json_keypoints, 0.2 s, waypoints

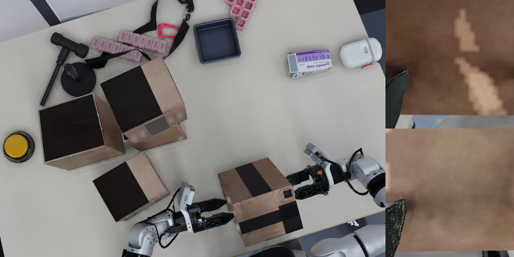R 176 -131 162, 1 100 -2, 39 -2 -92, 82. L 181 27 158, -7 -100 -5, -41 -2 91, 82. Camera 200 105 1547, 14 -5 -99, -33 -94 0
{"right": {"points": [174.5, -250.5, 164.3, 156.1, -129.5, 209.2, 195.5, -131.5, 115.4]}, "left": {"points": [189.5, 146.9, 163.9, 159.7, 26.6, 204.2, 201.4, 28.3, 111.3]}}

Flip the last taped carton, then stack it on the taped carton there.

{"right": {"points": [173.0, -240.3, 154.8, 155.4, -119.7, 201.0, 186.8, -121.0, 104.2]}, "left": {"points": [185.3, 150.5, 157.2, 158.0, 31.5, 202.9, 189.6, 30.6, 106.1]}}
